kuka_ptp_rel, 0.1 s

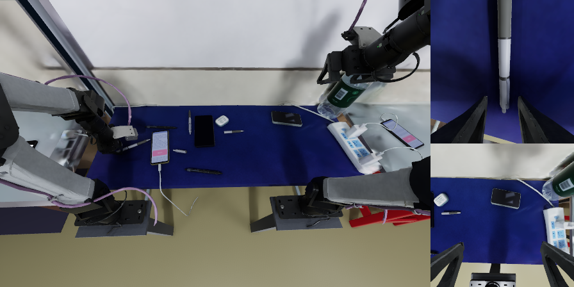R joints -12 75 90 -79 -6 -12, 274 -350 302, 44 2 -90, 3 -100 -1, 90. L joints 13 94 45 -41 0 77, 240 370 20, 1 1 -100, -89 -45 -1, 37. Camera -87 -1 563, 53 -3 -85, -3 -100 1

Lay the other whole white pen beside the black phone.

L: GRIP(37.4)
